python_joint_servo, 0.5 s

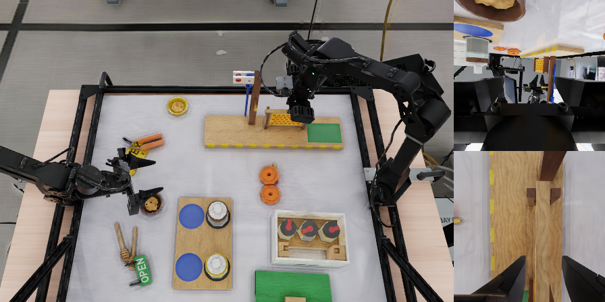R joints -46 100 83 -63 -10 -44, 236 -185 137, 0 25 -97, 100 -1 -1, 27. L joints -11 41 0 20 -29 -14, 30 199 103, 31 -90 -31, 94 34 -6, 80. Camera -314 8 1000, 43 -1 -90, 0 -100 1
right.servo_j([-0.794, 1.747, 1.447, -1.092, -0.177, -0.768])
right.gripper.move(0.027)
left.servo_j([-0.196, 0.709, -0.003, 0.342, -0.505, -0.247])
left.gripper.move(0.080)

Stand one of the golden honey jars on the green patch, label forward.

right.servo_j([-0.794, 1.739, 1.471, -1.121, -0.178, -0.767])
right.gripper.move(0.053)
